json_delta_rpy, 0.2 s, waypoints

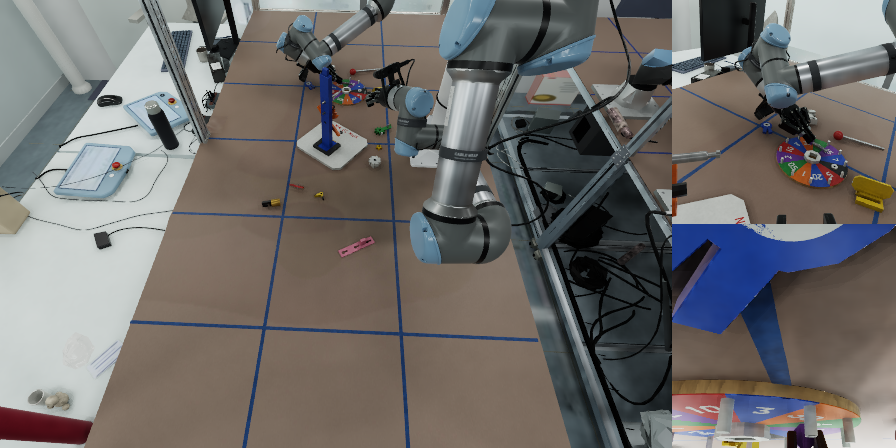R 427 -412 31, -83 6 -55, -9 -100 1, 15. L 288 30 267, 35 -81 -46, -86 -47 17, 28. Camera 383 1114 1006, 2 -57 -82, -100 -4 0

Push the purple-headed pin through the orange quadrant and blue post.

{"right": {"position": {"x": 1.2, "y": -2.5, "z": 9.1}, "rotation": {"roll": -0.1, "pitch": -0.4, "yaw": 0.0}, "grip": 0.00}, "left": {"position": {"x": -0.7, "y": 0.3, "z": 0.2}, "rotation": {"roll": -0.4, "pitch": 0.2, "yaw": 0.6}}}
